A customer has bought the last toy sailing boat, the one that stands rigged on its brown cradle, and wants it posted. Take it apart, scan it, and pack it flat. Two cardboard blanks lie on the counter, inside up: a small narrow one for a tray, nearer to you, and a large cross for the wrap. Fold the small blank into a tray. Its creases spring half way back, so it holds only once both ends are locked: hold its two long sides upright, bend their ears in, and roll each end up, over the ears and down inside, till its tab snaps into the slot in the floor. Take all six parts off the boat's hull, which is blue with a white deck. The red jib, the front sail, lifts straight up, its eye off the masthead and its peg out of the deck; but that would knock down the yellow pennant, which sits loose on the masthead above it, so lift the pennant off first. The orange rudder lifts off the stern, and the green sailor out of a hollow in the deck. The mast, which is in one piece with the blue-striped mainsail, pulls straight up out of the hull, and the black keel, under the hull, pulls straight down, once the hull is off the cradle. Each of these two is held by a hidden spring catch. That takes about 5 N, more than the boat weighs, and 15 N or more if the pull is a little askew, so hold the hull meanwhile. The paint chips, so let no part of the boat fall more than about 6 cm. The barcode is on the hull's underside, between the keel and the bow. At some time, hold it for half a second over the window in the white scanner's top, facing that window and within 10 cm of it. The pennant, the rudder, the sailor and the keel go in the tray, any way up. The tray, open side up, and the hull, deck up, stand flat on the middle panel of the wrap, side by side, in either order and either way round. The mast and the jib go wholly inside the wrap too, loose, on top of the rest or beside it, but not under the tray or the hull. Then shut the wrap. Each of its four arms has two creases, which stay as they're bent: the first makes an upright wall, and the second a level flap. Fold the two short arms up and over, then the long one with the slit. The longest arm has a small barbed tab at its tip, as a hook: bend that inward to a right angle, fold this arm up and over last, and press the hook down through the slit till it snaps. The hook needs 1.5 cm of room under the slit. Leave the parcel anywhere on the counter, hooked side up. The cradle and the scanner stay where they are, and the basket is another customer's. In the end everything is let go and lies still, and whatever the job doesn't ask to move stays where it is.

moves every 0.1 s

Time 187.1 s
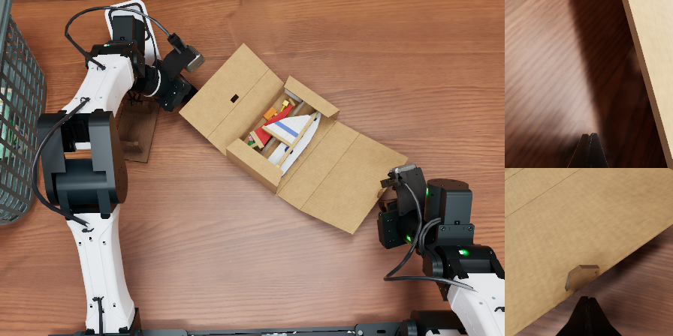C571 R558714307475581554595509530000 L469725370561577518559470425000

R509505501499507498500 L503476510507500499500
R508503502500505498500 L503476510507500499500
R507503502500504498500 L503479509506500499500
R506503502500503497500 L503486506504501499500
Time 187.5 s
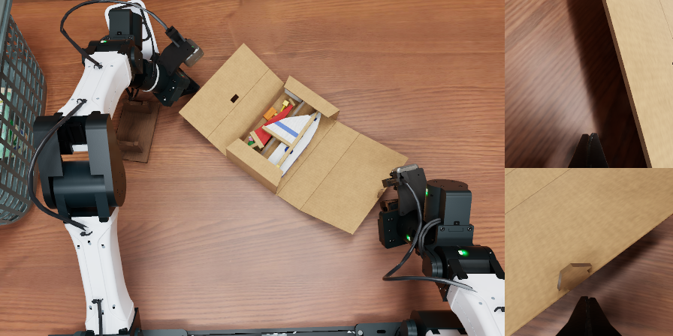C571 R559714307478581554596509526000 L469720372561576521559473424000

R506503501500503498500 L503494504
R504502501 L502498503
R502501501 L502498503
L501499502
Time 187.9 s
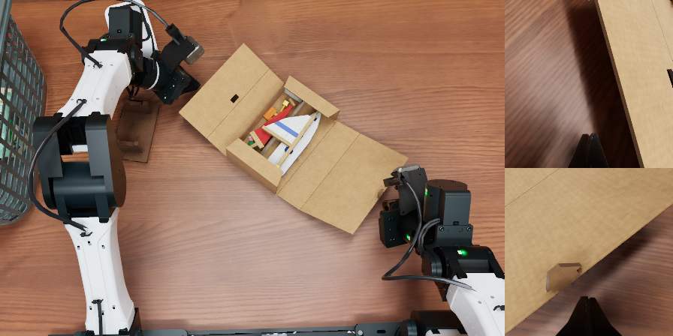C571 R560715308480581554597508524000 L469719372562575522559474424000

hold
L500502500
L500502500
L500502500
L500503500
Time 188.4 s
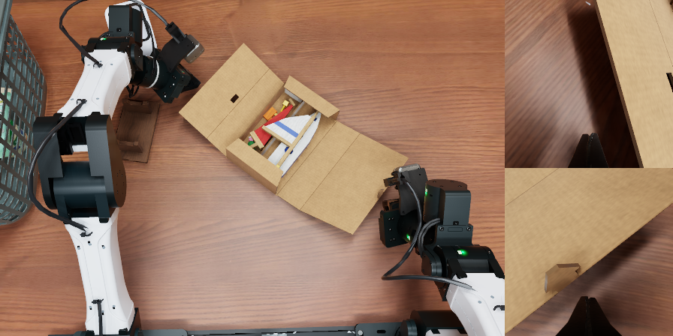C571 R560715308480582554597508524000 L469718373562575523559475423000

L500503499
L500503499
R491500504 L509500495
R482501508500502500500 L518498492499502500500
R479488510 L520489488
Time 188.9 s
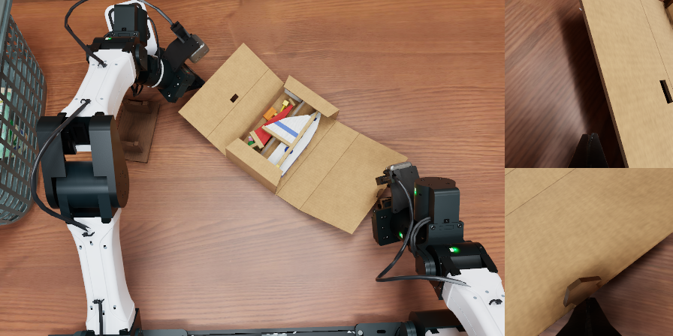C571 R557716308480582553596507526000 L473718373562575522557475422000

R484473513500504500500 L517481485
R478451525503504501500 L516471480
R469438536505502502500 L521466475499499499500
R460438543506502502500 L528467470499500497500
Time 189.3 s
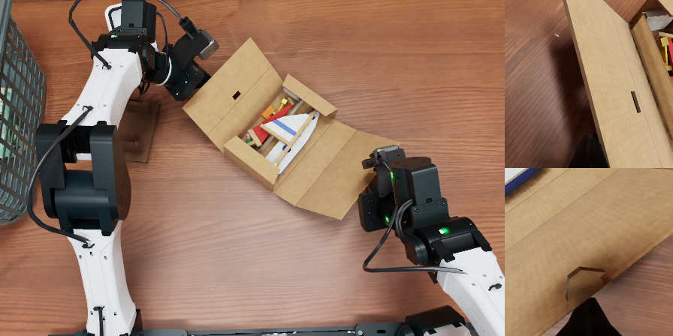C571 R549705314482584552597506524000 L478708369563574523556477421000

R456444544505502503500 L532471467499500496500
R452455545503503502500 L534478465498500495500
R450462545503504502500 L536482463498500495500
R451471545503504501500 L536488463498500494500
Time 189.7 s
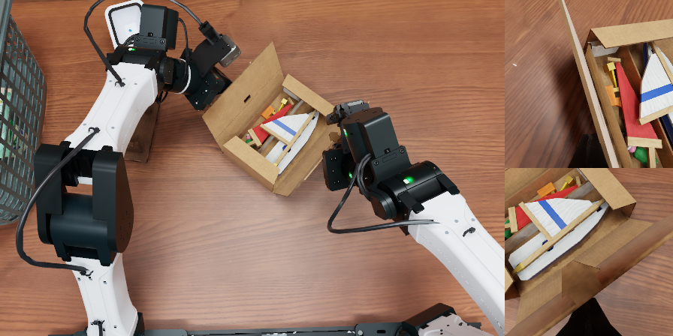C571 R532693328480583552596507525000 L490699360566570525554478418000

R454478543503504501500 L535492463497499494500
R470484529503503501500 L530498466496499495500
R486486516503503501500 L527502468496498496500
R495487508503502501500 L524510471496498497500
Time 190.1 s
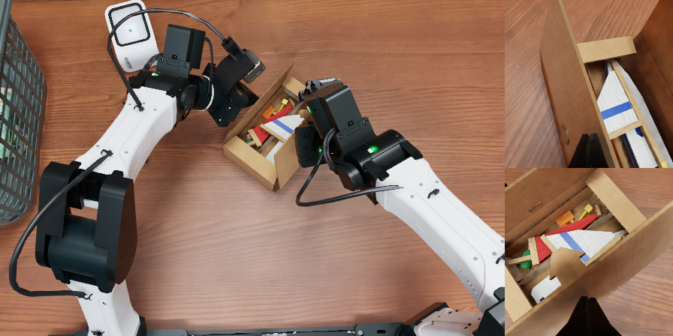C571 R524692335481583552597507523000 L501697352571566526551478417000

R496487507503501501500 L522518471495498499500
R495488507503500501500 L514528477494498501500
R495488507503500501500 L507535482494497502500
R496490505 L499537489495497502500
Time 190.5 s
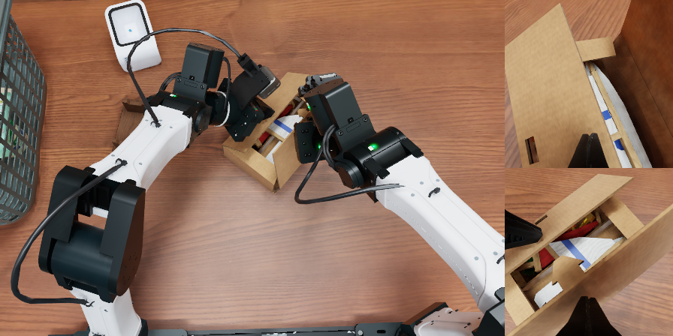C571 R523689336481582554597508523000 L507701348573563526550477417000

R497495502 L495540491494497503500
R499498501 L493536492493497504500
L492534491492497504500
L492531491492497504500
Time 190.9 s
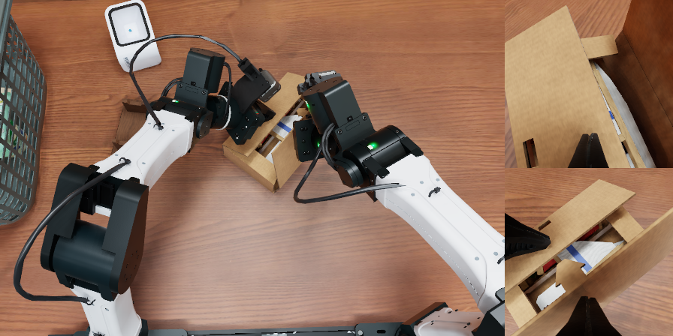C571 R523689337481581555597507523000 L508703348573563527550478416000

L492530491492497504500
L492530491492497504500
L493530491492497504500
L493526493493497504500
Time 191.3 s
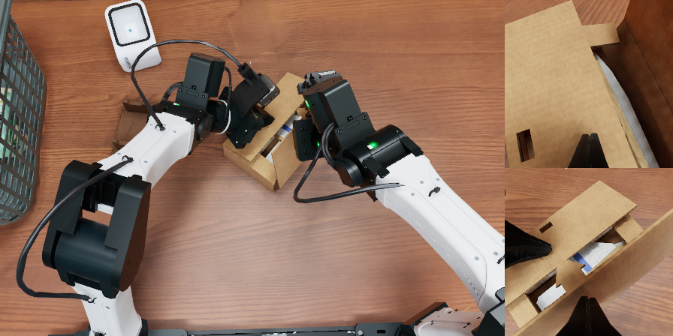C571 R523688337481581555597508523000 L507707346572564525551475418000

L494517496496498503500
L495509499498498503500
L496506500
L497505500
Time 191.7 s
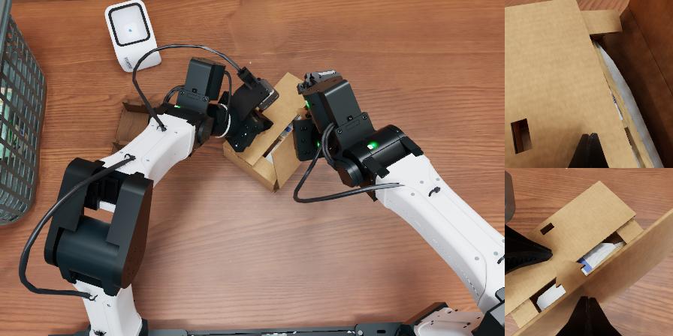C571 R523688337481581555597508523000 L507709346572565524552474418000

L497504500
L498504500
L498503500
L498503500
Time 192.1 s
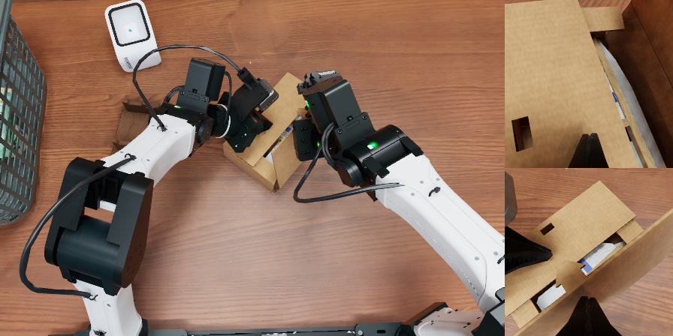C571 R523688337481581555597508523000 L506710346571566524552474419000

L499502500
hold
hold
L499488500
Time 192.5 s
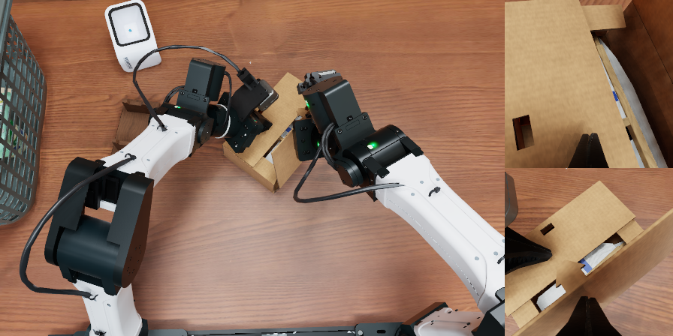C571 R523688337481581555597508523000 L506711345570567524553473419000

L499476500
R505507494 L481469512
R509514488500499500500 L461465525505501497500
R510523486501493498500 L451467534509502496500
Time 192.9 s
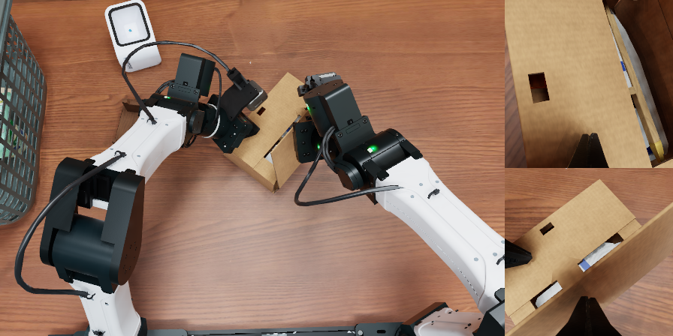C571 R523691336480581556597508523000 L497711345565573519557468424000

R510526484502487496500 L452468541512503494500
R506526486503481495500 L479488528513507493500
R507526487503479495500 L502506516513508492500
R506527488503478494500 L519509503511508492500
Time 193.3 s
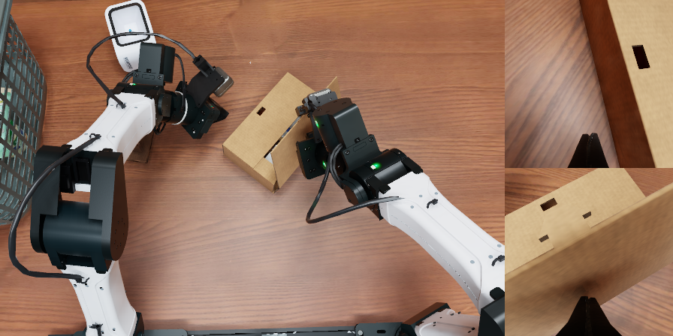C571 R524699334474579555592504539000 L485716353564573525559474424000

R505527487503477494500 L528508488505507492500
R499519491502482495500 L527494490505507492500
R494512495501488497500 L522484498505506492500
R492508499500493498500 L514479505505504492500
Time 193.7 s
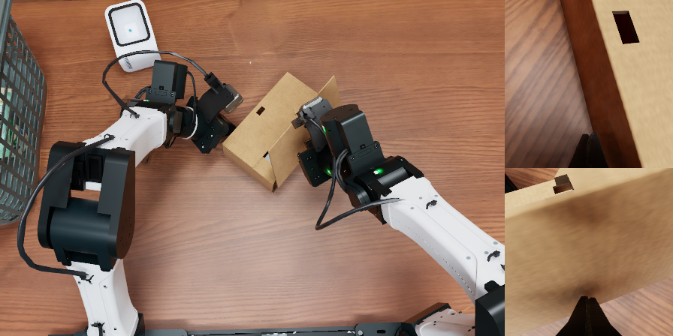C571 R523703333469579553586499552000 L489721348565573522556473422000

R492508501499496499500 L512477507506503492500
R492505503499497499500 L512477507506503492500
R490500505 L512478506506504492500
R489499505 L511480504504504493500
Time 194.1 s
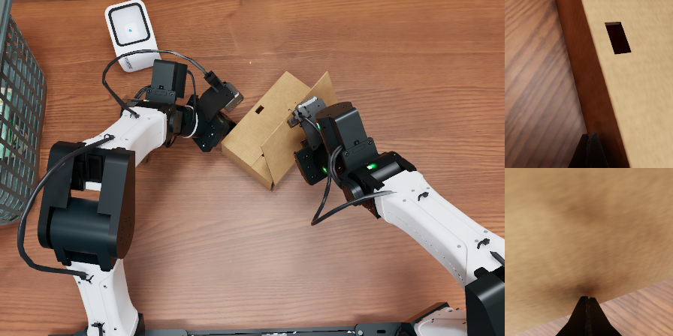C571 R522704334469580552585499553000 L490720349567571523555473421000

R490500505 L509481504504503494500
R493500503 L507483504504502496500
R495500501 L507484504504502496500
R496500500 L506485503503502497500
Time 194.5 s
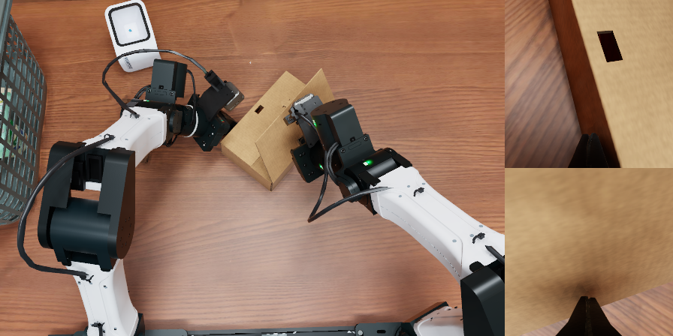C571 R521705335469580551585499553000 L491719349569569523554473420000

R496500500 L505486503503502497500
R496500500 L503489502503501499500
R496499500 L501494501
R497499500
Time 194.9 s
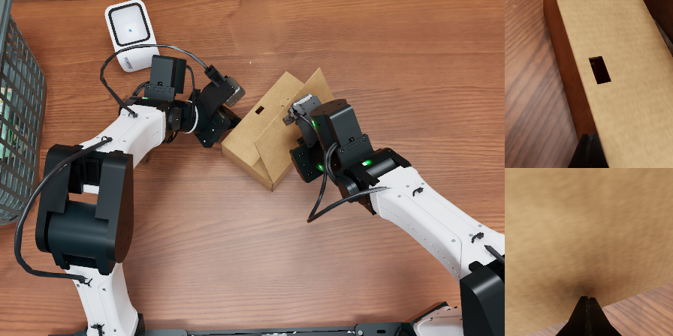C571 R520705335469580551584499554000 L492716350571566524552473419000

R497499500 L499502500
R498499500 L499503500
R498499500 L499503500
R498500500 L499503500
R498499500 L499503500
L499503500
L499502500
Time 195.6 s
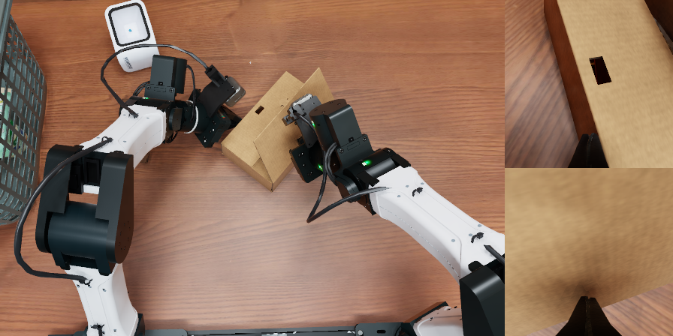C571 R520705335469580551584499554000 L492716350571567524552474419000

L499502500
L499502500
R495489505500503502500
R492479511500507504500
